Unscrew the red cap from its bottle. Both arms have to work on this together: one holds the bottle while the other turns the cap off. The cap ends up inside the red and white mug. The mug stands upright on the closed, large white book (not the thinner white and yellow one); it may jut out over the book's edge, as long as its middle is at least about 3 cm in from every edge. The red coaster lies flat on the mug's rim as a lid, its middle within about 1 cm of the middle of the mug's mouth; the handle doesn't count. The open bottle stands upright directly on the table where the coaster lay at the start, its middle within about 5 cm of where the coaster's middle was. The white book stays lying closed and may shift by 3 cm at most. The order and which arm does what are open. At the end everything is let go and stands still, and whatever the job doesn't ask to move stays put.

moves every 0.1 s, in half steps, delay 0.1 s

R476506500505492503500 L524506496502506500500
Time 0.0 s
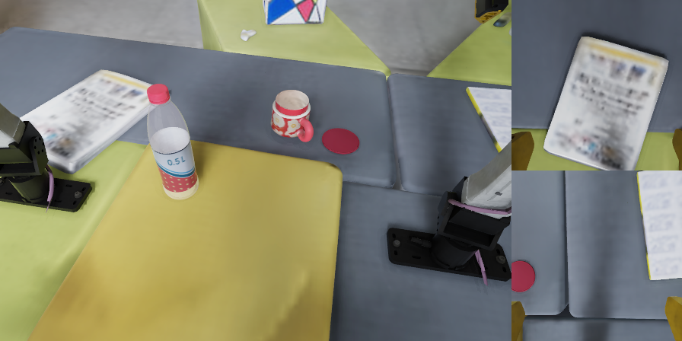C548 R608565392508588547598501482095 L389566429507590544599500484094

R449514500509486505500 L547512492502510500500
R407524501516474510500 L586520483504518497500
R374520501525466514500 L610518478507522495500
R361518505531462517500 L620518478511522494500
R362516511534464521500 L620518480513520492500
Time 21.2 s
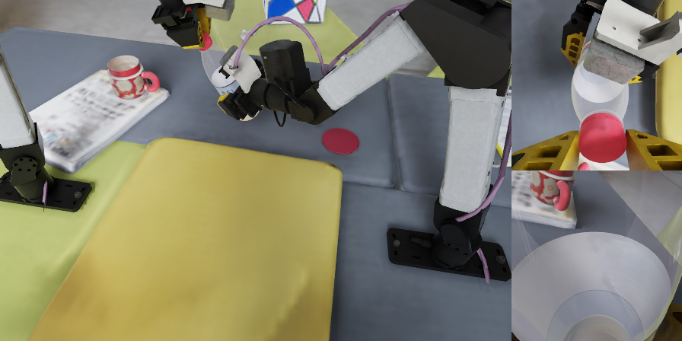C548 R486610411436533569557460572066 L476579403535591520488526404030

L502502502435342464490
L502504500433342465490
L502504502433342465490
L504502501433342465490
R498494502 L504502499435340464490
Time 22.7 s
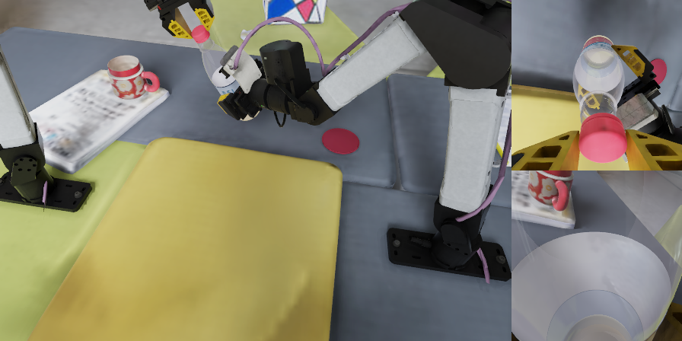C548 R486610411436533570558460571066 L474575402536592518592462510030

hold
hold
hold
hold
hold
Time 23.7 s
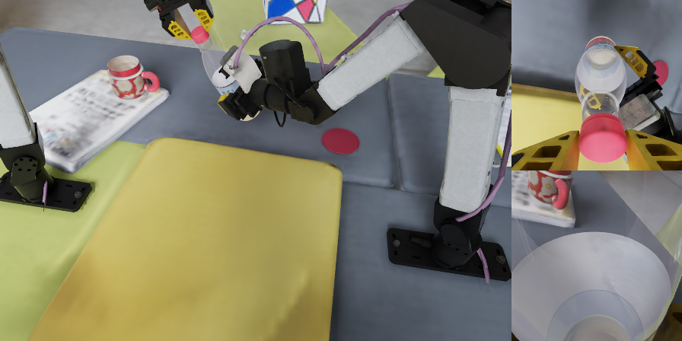C548 R486610411436533570557460572066 L474575402535592519592463512030

L453484508500498500490
R522498510499502504490 L418500532493484505490
R544496521499506506490 L390516555488472510490
R581494537498512511490 L373534566482466513490
R609496543498514514490 L375546566480466514490
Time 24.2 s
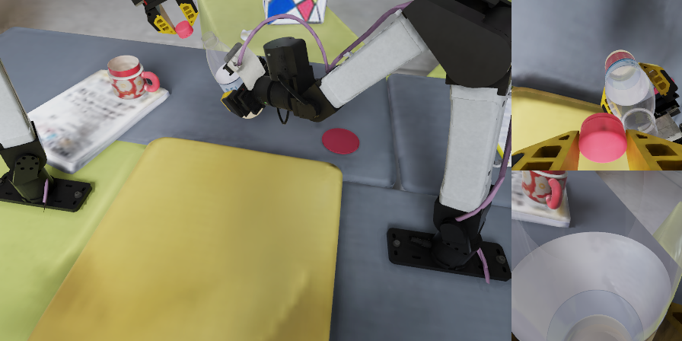C548 R492609415438533571561462570066 L460576411528594520590467527030

R621496545497516517490 L380550559478468514490
R621496545497514517490 L384546558480470512490
R614494540497512519490 L386544558480470512490
R610492536499508518490 L386552558478470512490
R611494530499508518490 L388560559474470514490
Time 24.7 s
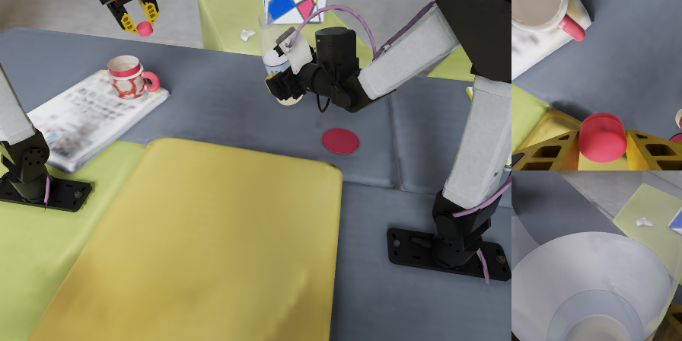C548 R516608427447530579573469561066 L438583426516597517582478553030

R611498524497508519490 L390568559472468515490
R612500516497508519490 L404580557472468515490
R613500509497508519490 L416584555474466514490
R613502499499508518490 L449582537480470514490
R614504493497508519490 L476578526486474511490
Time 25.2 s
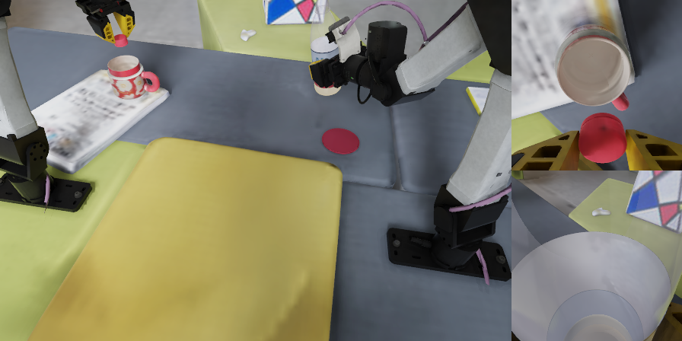C548 R544606436455525586584479550066 L418599440503600502567496574030

R613506483497506519490 L492550512493482505490
R612506477497506519490 L496530499494488503490
R609508472499506518490 L495516493496492503490
R606510468497506519490 L494512491496496503490
R606512466497504519490 L494512489494498501490
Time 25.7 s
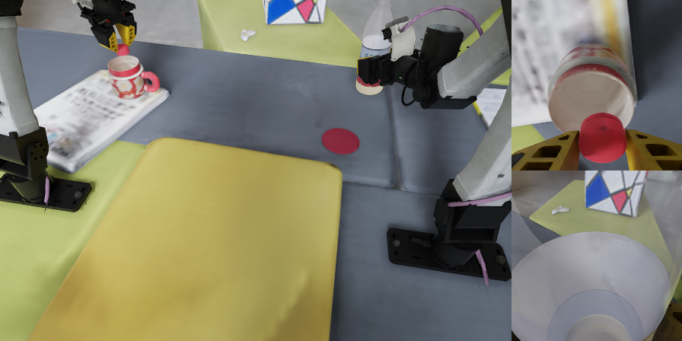C548 R572605436464522591592490538066 L417605444500600501560499580030

R606512464497504519490 L496512487494498501490
R586512467497502517490 L496508488
R562516469496498513490 L497504492
R518518477495492509490 L497500496
R493520483497490507490
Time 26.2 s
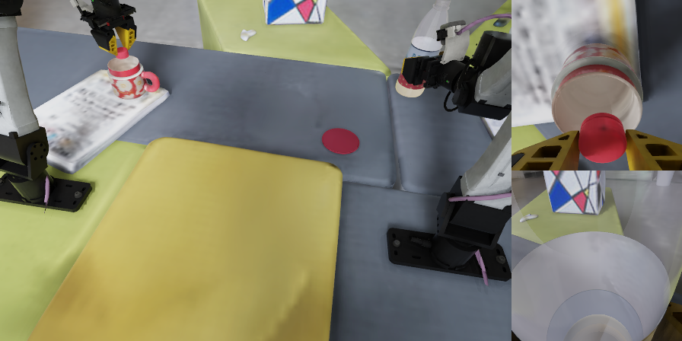C548 R597604432473519594596498528066 L416607443499600499560502580030

R478520488497490505490
R480522487496492503490
R482524489494492503490
R484526489494494503490
R486526490494494503490
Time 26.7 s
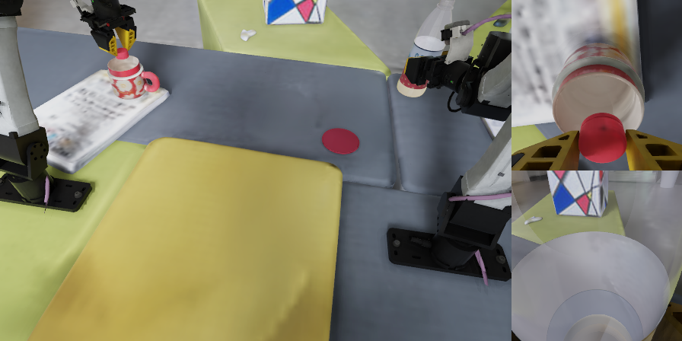C548 R596604432470517594595499531066 L416607442499600498560502580030

R490522491494496503490
R493516497
R496512499
R498510500
R500508500
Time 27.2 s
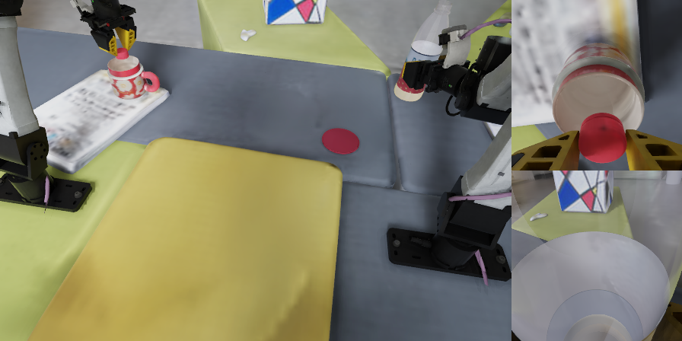C548 R595606430468519593595501533066 L416607442499600498560502580030

hold
hold
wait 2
L500514498
L499526496
L500532498
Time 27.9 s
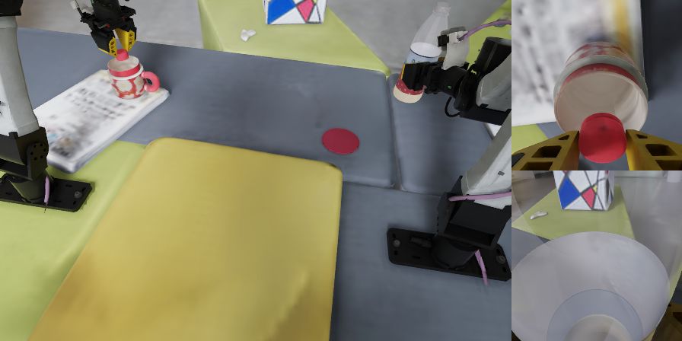C548 R595607430468519593594502533066 L416608441499600496560504580030

L503524508
L506510513510500498490
L507506515510500498490
L505506515510500498490
L504510513508500499490
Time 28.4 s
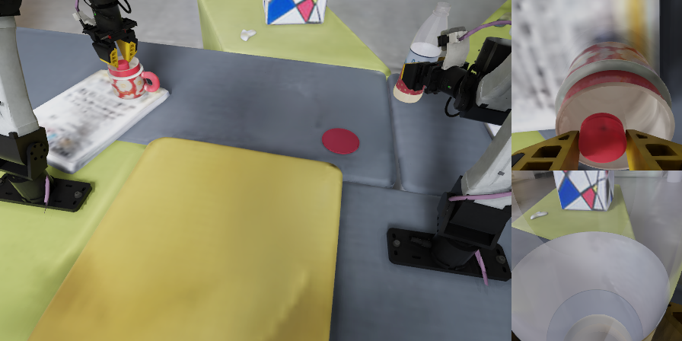C548 R595607430468519593594502533066 L416614440498600495560505580030

L502510512508500499490
L504510513508500499490
L504506513508500499490
L502504512
L501502508504500499514
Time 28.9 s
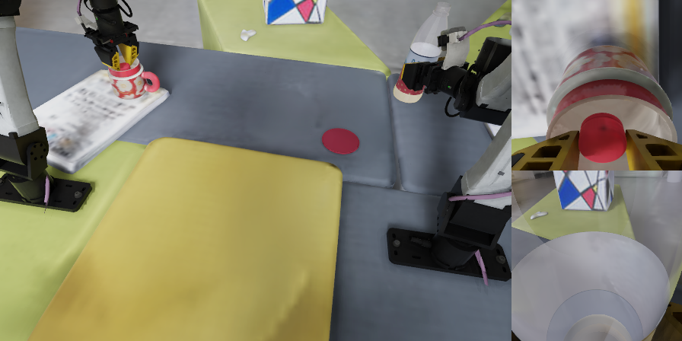C548 R595607430468519593594502533066 L416616440499600496560504580030

L501500506504500499505
L501500506
L498506500
L501504504
L501502504
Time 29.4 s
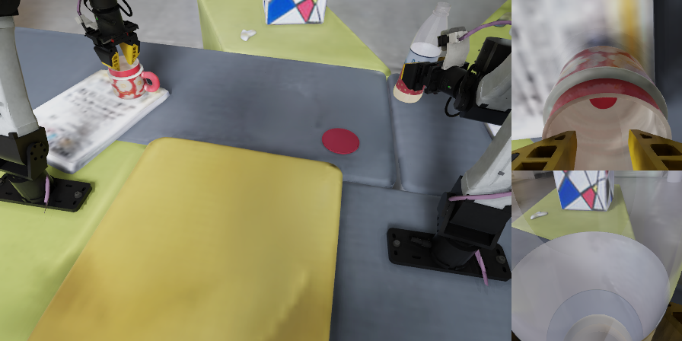C548 R595607430468519593594502533066 L416616441500600498560502580035

L501502504
L501502504
L501502504
L501502504
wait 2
L500476502
L500452502504500499500
L508412501519502495500
L515386495535504490500
L551406475539526489506
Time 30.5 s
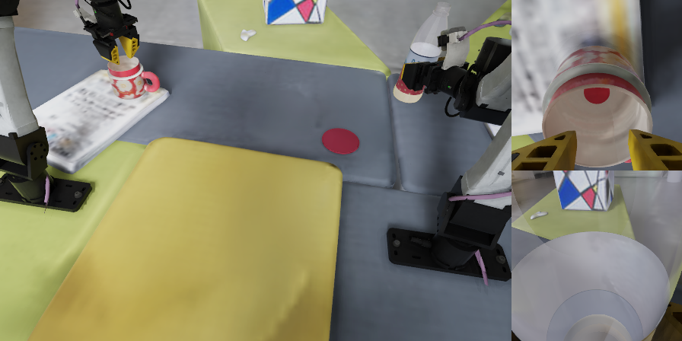C548 R595607430468519593594502533066 L417611442501600502560498580035

L585434463539544491506
L614484456534560496509
L623516461530566499505
L625520471534566498508
L626508477540566495506
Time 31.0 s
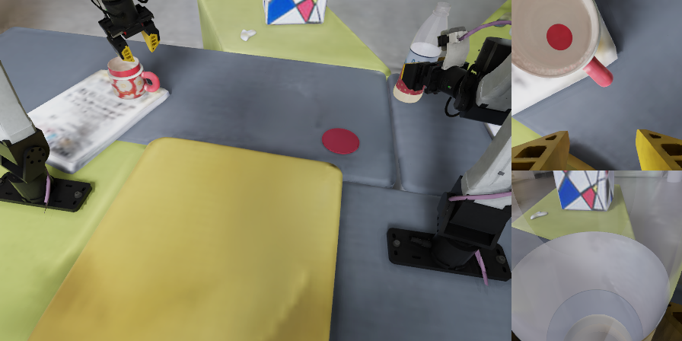C548 R595607430468519593594502533066 L435604431509598518581483555046

L630496478543566493508
L632494478543568493505
L632496478543568491508
L632498478541568491506
L634504478541568493509
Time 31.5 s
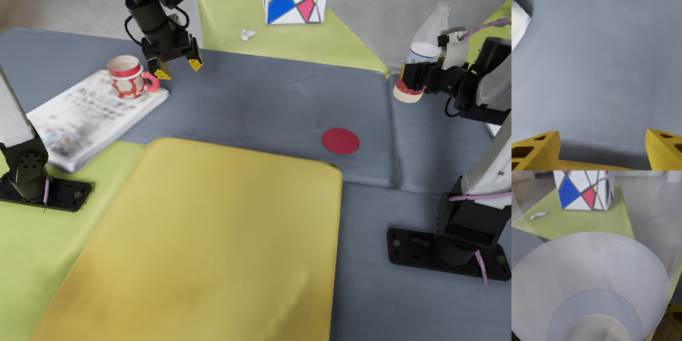C548 R595607430468519593594502533066 L462609420523592530596474505060

L640510477539568493506
L642518474538568496508
L641518472538570496506
L643512472539570493508
L652500473541572489506
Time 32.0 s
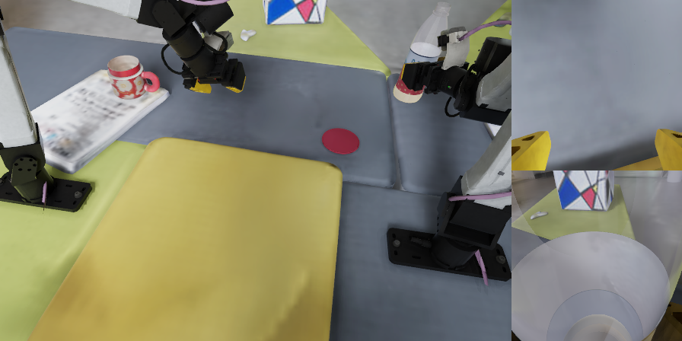C548 R595607430468519593594502533066 L486616411537588531588478459073

L657488472542572487508
L661486469540574485506
L660488465540574485508
L660492461538576485506
L657498457536576488508
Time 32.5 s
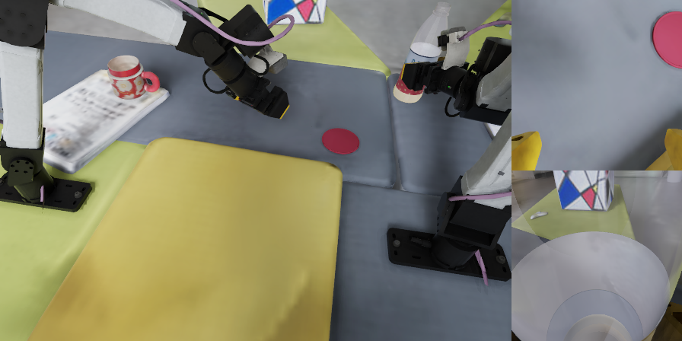C548 R595607430468519593594502533066 L512620403552581528561488422086

L655500456535578488506
L647518467529562489505
L637538481522548488500
L611548496514530489500
L586552504509520490500
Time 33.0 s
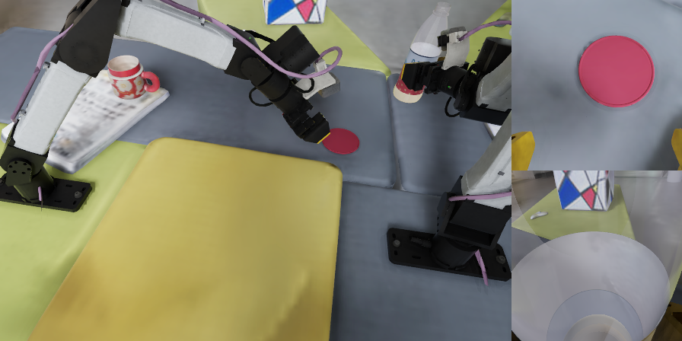C548 R595607430468519593594502533066 L537629399561577520532500405093

L555524503505512491500
L540496499504510489500
L532476499504508487500
L530472499504508487500
L528478497502506488500
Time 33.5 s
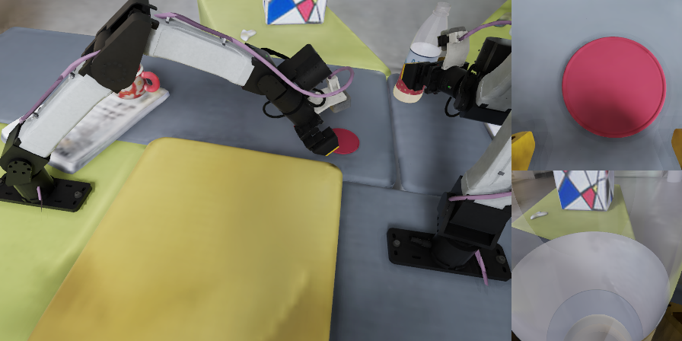C548 R595607430468519593594502533066 L541635399560577519529501404093

L526480498502506489500
L522484498502506489500
L516492497501504494500
L508504497
L504508497
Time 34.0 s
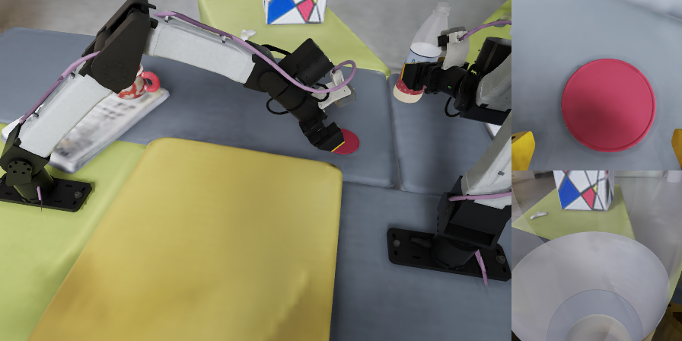C548 R595607430468519593594502533066 L544632399565574518526501404093

L500506498
hold
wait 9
L504510499
L510524498
L514538498
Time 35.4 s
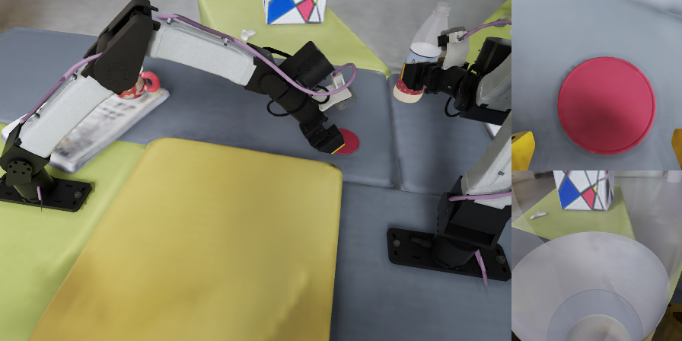C548 R595607430468519593594502533066 L544633399564574518526500403093

L518550497
L520550501
L525538504
L530520507
L526514508
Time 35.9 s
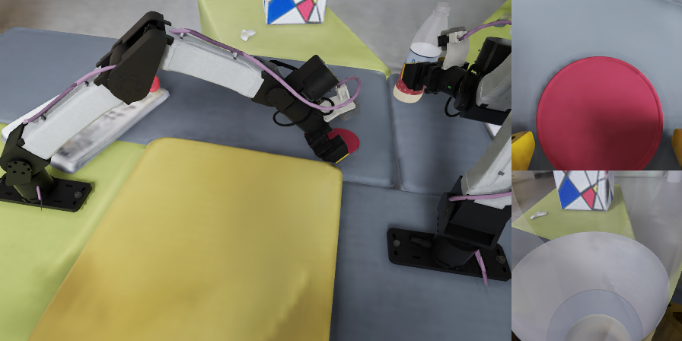C548 R595607430468519593594502533066 L549639398565574517525500403093

L511520506
L498526502497498507500
L490530500497498509500
L490526500497498509500
L490526500497498507500
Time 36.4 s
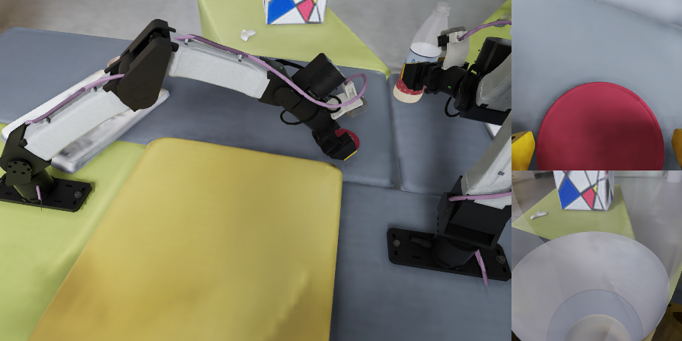C548 R595607430468519593594502533066 L552638399567572518525500403093

L490524500499498506500
L492522499
L492520499
L492518499
L494516501
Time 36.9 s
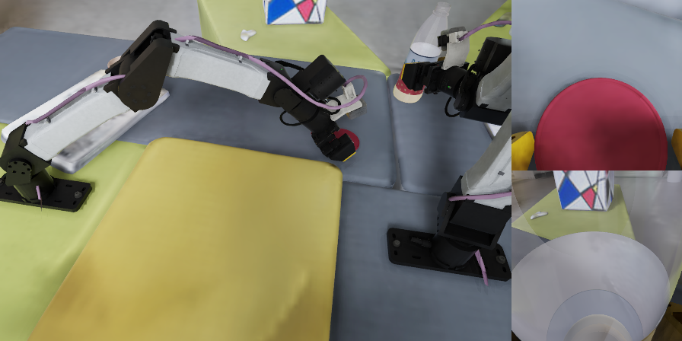C548 R595607430468519593594502533066 L552640399566573518525500403093

L494514499
L494514499
L494512501
L494512501
L494512499
L494512501
L494512499
L494512499
L494512499
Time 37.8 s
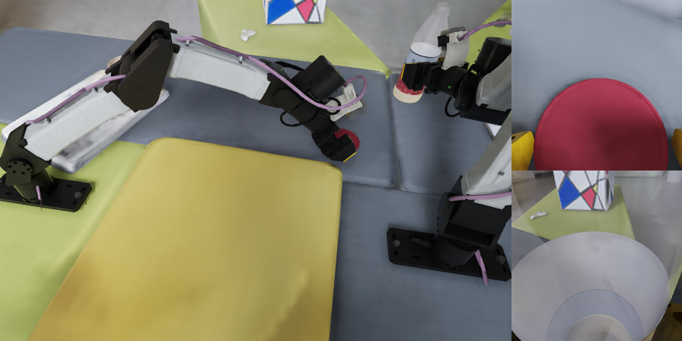C548 R595607430468519593594502533066 L552640399567572518526500403093

L494512499
R500498500500500500506 L494512499499500504495
L494510499499500504495
L494510499499500504492
L494510499499500504492
L494510499499500504495
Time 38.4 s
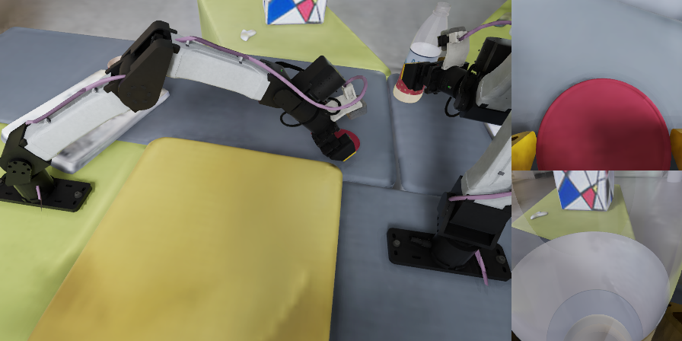C548 R595607430468519593594502533066 L552640399567572518526500403089

L494510499499500504495
L494494499499500504506
L494476499
L496458501
L496440501
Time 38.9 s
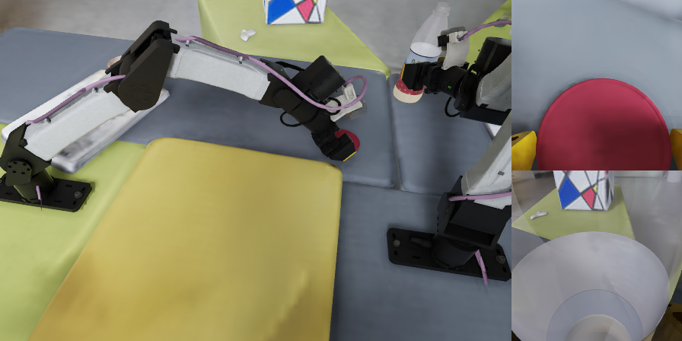C548 R595607430468519593594502533066 L552640399566573518526500403089

L494408499
L494378499
L494346499502502489500
L496314501504502485500
L474294513505490479500
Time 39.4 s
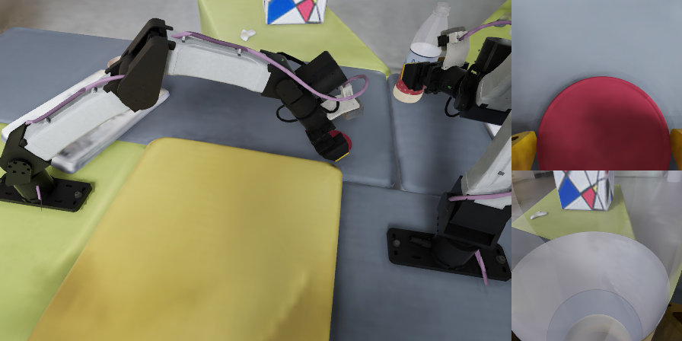C548 R595607430468519593594502533066 L546639398556582516526501404089

L457278523507478470500
L427280539510464464500
L417290550513454457500
L415310561515446455500
L417326573516442453500
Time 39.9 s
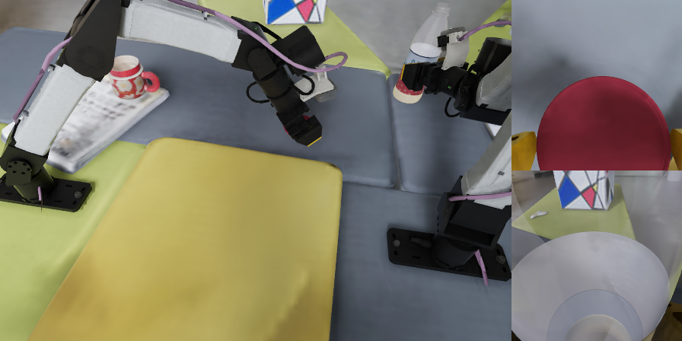C548 R595607430467520593594502533066 L522624399544586525542505409089

L415336575517440455500
L411340574517440455500
L411340572517440455500
L406342568519440456500
R478498488502494498500 L398350568517440459500
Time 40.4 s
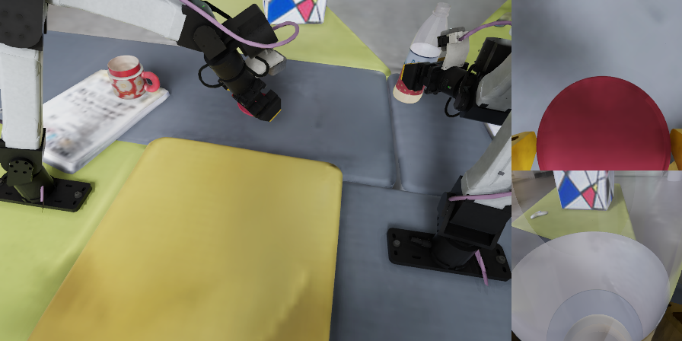C548 R595607430467520593594502533066 L499616407535584542567510426089

R457498473502486498500 L389362565518440462500
R418498449500472500500 L381378563516438465500
R390504427498462500500 L378392561517438467500
R374508416498456498500 L374408558517440469500
R372512412498454498500 L372420558519440470500
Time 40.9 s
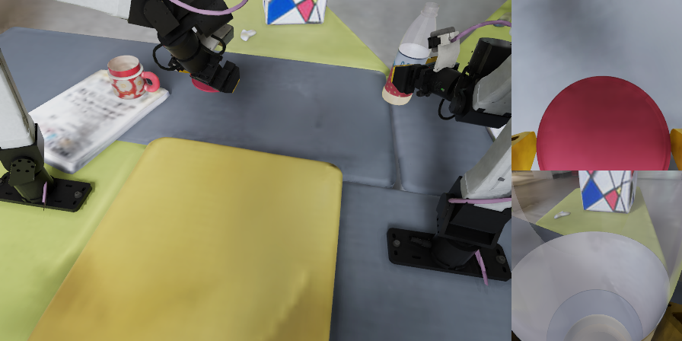C548 R583604424456518588590501544066 L473607416519581556588511454089

R376514413498454498500 L373434556519440470500
R378516413496454499500 L375444555521440470500
R382524414496454499500 L377454555522442472500
R386530416494454499500 L379460555524442472500
R425556440494460499500 L403456551526450473500
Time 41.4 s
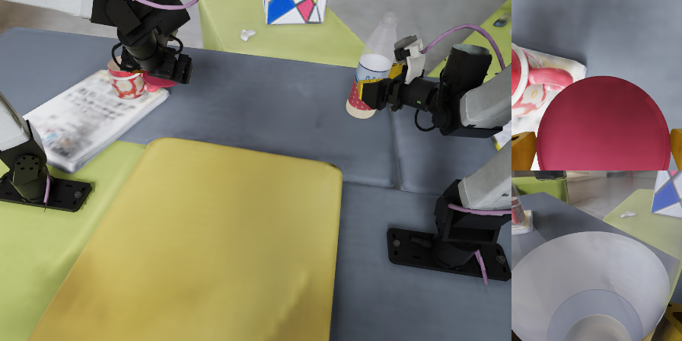C548 R558603408431517570571500570066 L443610423496580560598514489089

R461574462495468497500 L425452547526458473500
R489564482497480496500 L468440540528474473500
R498542486500490498500 L498434535528484471500
R500512486506494499500 L515430530528492471500
R500506488504496499500 L517432530528494473500
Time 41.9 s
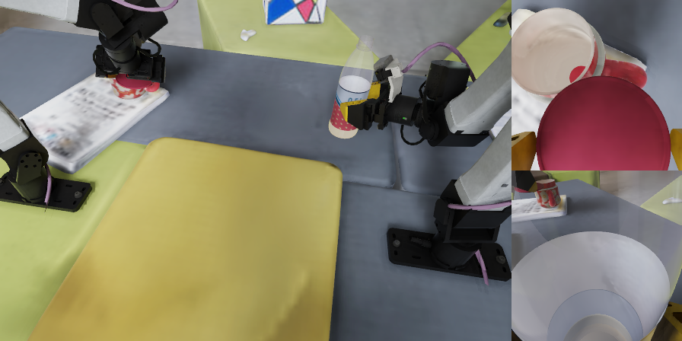C548 R550611403420518558559502581066 L428613426483579559599515508089

R500514488 L519432529528494473500
R502518488 L519432529528494473500
R502518489 L517438528524496476500
R501514494 L514452522517496483500
R500508498 L511470516511498490500
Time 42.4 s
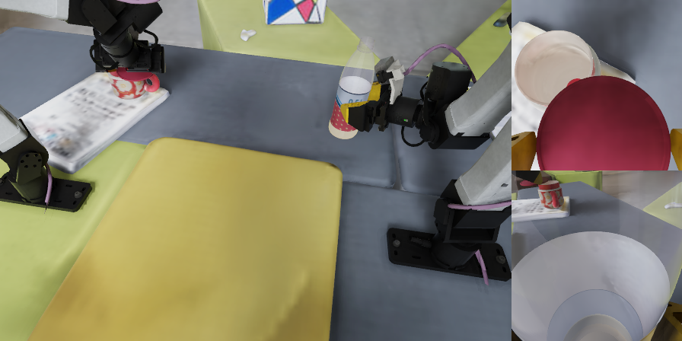C548 R550612401420518557558501581066 L429607428489575565599506511089

L510482511505500495500
L507490505
L504496501
hold
hold
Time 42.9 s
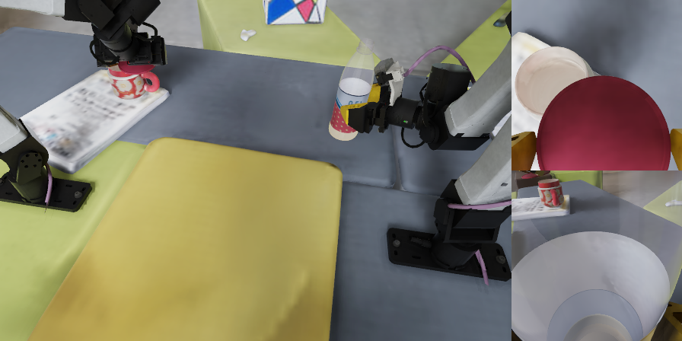C548 R550613401420519557558502582066 L430604430491573568599502512089

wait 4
R500506500 L487502508
R500510500 L475504518
R500512500 L457508536
R500510500 L450512543
L466514530498508498500
R500502500 L473520523498510500500
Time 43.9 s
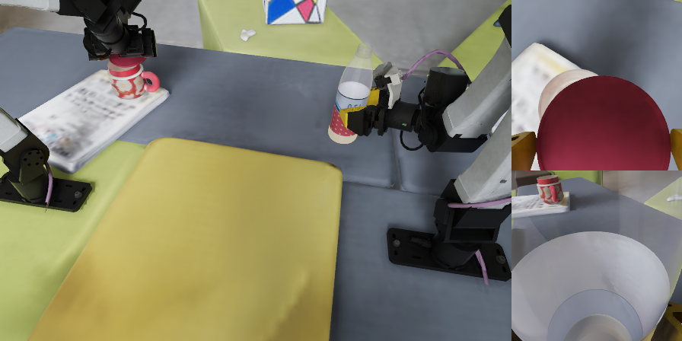C548 R550615401420520556558503581066 L421604437486572568598502518089

R500502500 L479522522496512499500
R500504498 L477522522496512499500
L481520517498510498500
R500504500 L493528509498512498500
R500506500 L501534504496512499500
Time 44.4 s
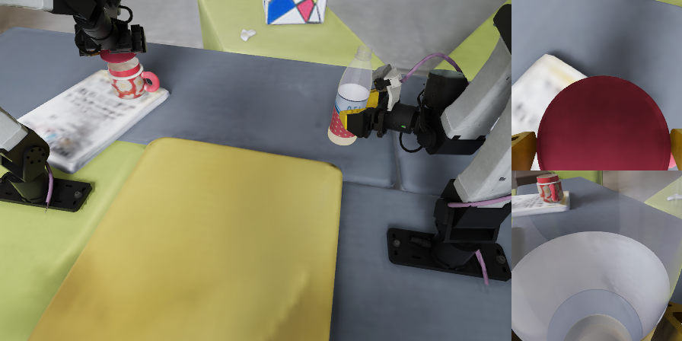C548 R550616401420519556558502581066 L416605442488572568599502516089

R500506500 L502530500496510499500
R500506500 L504530499496508499500
R500504500 L508534497496508499500
R500504500 L505536495496506499500
R500506498 L505540495496506501500
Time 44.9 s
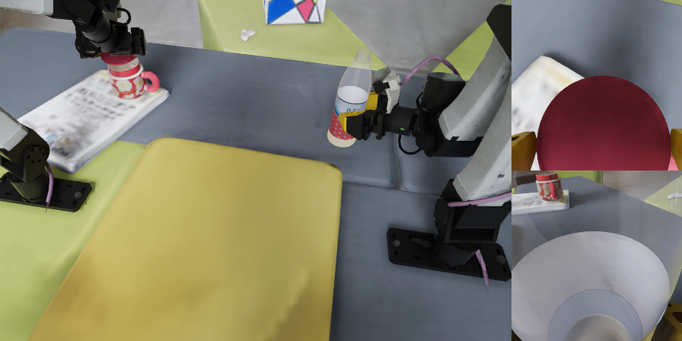C548 R550618401420520556558503581066 L416607443489572569599501514089

R500506500 L505542495496506501500
R500506500 L505540495494506501500
L505536495494504501500
L505530495494504501500
L503528493496504499500
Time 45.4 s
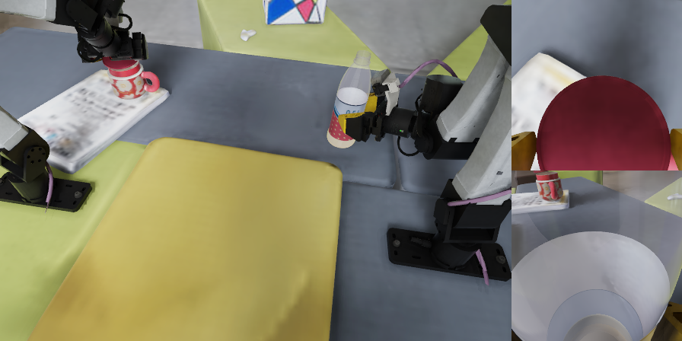C548 R550619402420519556558501582066 L416609443490572569599501514089

L503528493494504499500
L503526493494504501500
L503526493494504501500
L503524493494504501500
L503518495
